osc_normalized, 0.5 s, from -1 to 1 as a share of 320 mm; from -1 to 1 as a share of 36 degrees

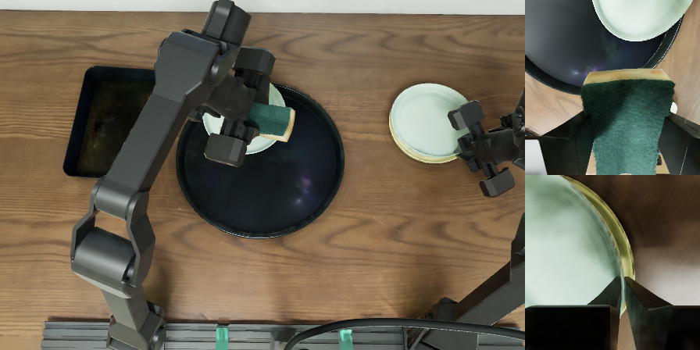R 378 -369 45, 30 17 -94, -82 -45 -34, 2. L 356 51 226, 10 -41 -91, 93 -28 23, 38. Camera 22 42 900, 33 0 -94, 1 -100 0

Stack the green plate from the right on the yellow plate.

[0.000, 0.002, -0.010, -0.012, 0.000, 0.003, 0.45, 0.000, 0.000, 0.000, 0.000, 0.000, 0.000, 1.00]
